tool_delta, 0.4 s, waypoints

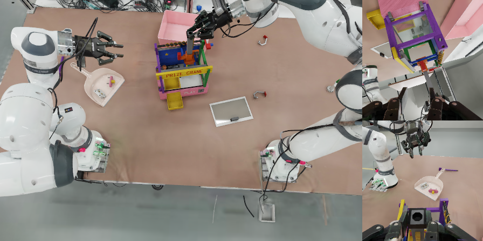R 48 666 623, -84 53 -15, -17 1 99, 29. L -258 689 552, 88 43 21, -8 -30 95, 33. Camera 1090, 1 95 32, 100 -1 0

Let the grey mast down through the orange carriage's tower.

R481501513500501499472 L500500500500500500501
